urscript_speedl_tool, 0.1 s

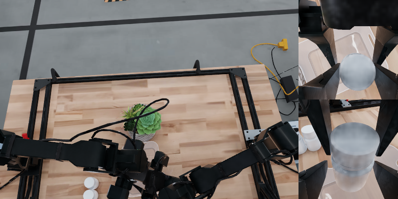R -39 830 78, -83 49 26, 29 -2 96, 56. L -44 790 80, 39 91 -12, -29 -1 -96, 37. Camera 962, 0 91 41, 100 0 0

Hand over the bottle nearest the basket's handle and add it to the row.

speedl(in_tool([-0.004, -0.004, -0.015, 0.00, 0.00, 0.00]), a=5) # right
rq_move(39) # right
speedl(in_tool([-0.008, 0.004, 0.011, 0.01, -0.05, -0.02]), a=5) # left
rq_move(171) # left
